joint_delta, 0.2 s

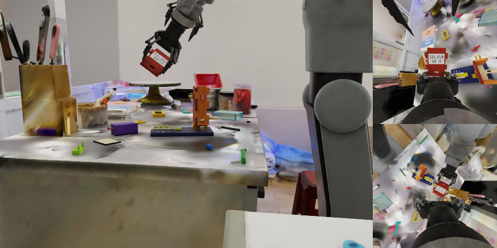R joints -106 -51 75 110 36 -10 -45, 500 -110 330, 37 28 -89, 70 54 46, 101. L joints 136 59 -86 -108 -68 41 -6, 561 -7 221, 58 -31 -75, -80 -7 -59, 70. Camera 256 1110 236, 17 -97 -18, -99 -17 0

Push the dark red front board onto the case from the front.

R500500500500500500500501 L509514474480385495383460
